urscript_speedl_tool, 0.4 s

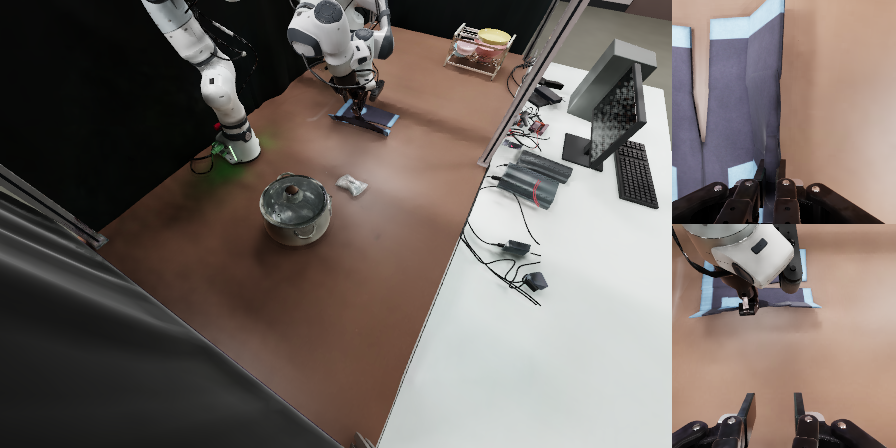R 58 577 932, 22 91 36, 87 -1 -50, 35. L 112 791 1145, 1 100 -1, -44 0 -90, 11. Camera 881, 0 83 55, 100 0 0

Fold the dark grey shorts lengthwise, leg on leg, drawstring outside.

speedl(in_tool([0.000, 0.000, 0.000, 0.00, 0.00, 0.00]), a=5) # right
rq_move(156) # right
speedl(in_tool([0.000, -0.159, -0.121, -0.05, 0.00, 0.00]), a=5) # left
rq_move(254) # left
